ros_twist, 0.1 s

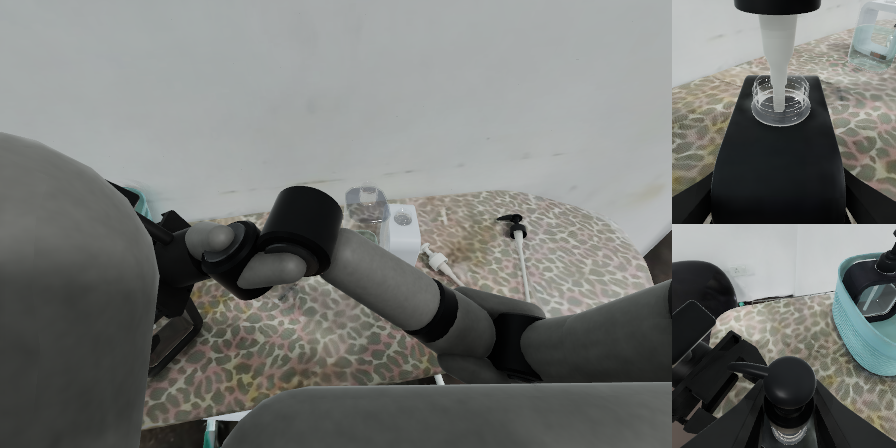R 287 311 188, 4 90 -43, 100 -4 0, 30. L 270 324 89, 83 -52 -23, -53 -85 -2, 50. Base. Camera 64 61 509, 70 -1 -72, -1 -100 0

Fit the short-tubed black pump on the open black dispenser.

right_twist: {linear: {x: 0.002, y: -0.005, z: -0.012}, angular: {x: -0.04, y: 0.01, z: -0.01}}
right_gripper: {position: 0.000}
left_twist: {linear: {x: 0.000, y: 0.000, z: 0.000}, angular: {x: 0.00, y: 0.00, z: 0.00}}
left_gripper: {position: 0.040}
cmd_vel: {linear: {x: 0.000, y: 0.000}, angular: {z: 0.00}}
